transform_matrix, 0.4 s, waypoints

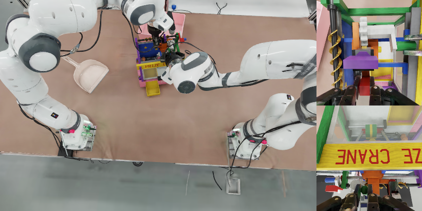R 377 -25 302, 84 19 -50, -22 97 -1, 13. L 432 56 288, 1 0 -100, -98 -22 -1, 16. Camera -207 10 1090, 32 1 -95, 5 -100 1
right matrix: -0.490 -0.222 0.843 0.377 -0.120 0.975 0.187 -0.025 -0.864 -0.009 -0.504 0.302; gripper: 0.013
left matrix: 0.221 -0.975 0.008 0.432 -0.975 -0.221 -0.003 0.056 0.005 -0.007 -1.000 0.288; gripper: 0.016

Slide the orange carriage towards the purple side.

right matrix: -0.482 -0.213 0.850 0.381 -0.113 0.977 0.181 -0.033 -0.869 -0.009 -0.495 0.314; gripper: 0.000
left matrix: 0.219 -0.976 0.006 0.433 -0.976 -0.219 -0.001 0.055 0.002 -0.005 -1.000 0.286; gripper: 0.000
